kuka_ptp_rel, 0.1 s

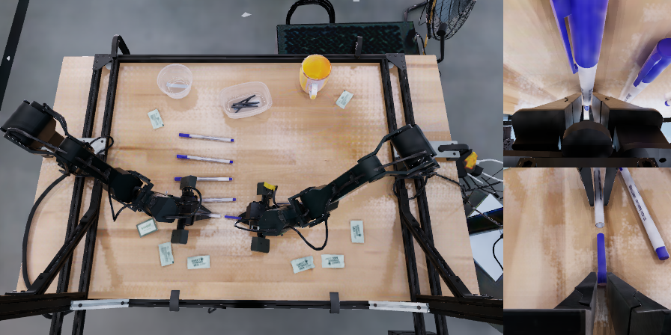R joints 26 121 60 18 23 21, -145 15 10, 8 77 -63, 100 -10 0, 7. L joints -29 100 28 29 -18 -16, -136 115 10, -6 -76 -65, 100 -9 1, 8. Camera -309 -17 972, 31 1 -95, 1 -100 -1

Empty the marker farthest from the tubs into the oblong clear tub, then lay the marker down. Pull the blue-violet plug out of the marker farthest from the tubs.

R: PTP_REL {A1 0.03, A2 -0.06, A3 -0.20, A4 0.11, A5 0.02, A6 0.02}
R: GRIP(0.0)
L: PTP_REL {A1 0.09, A2 0.08, A3 0.01, A4 0.09, A5 0.07, A6 0.08}
L: GRIP(0.0)
